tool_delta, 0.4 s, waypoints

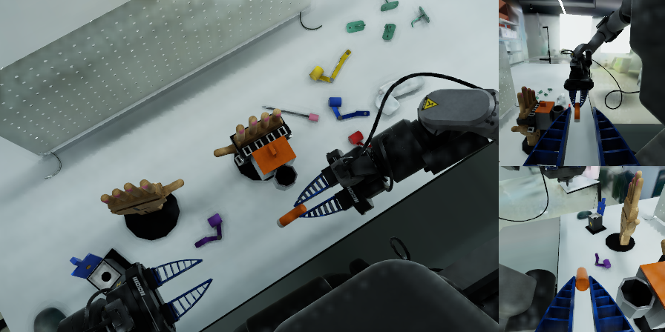R 100 867 95, -80 40 -45, -43 13 89, 18. L -77 757 -19, 87 -7 49, 48 -7 -87, 29. Camera 1055, 0 98 20, 100 0 0

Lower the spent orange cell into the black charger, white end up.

R587472526502565495487 L489504536497523499501
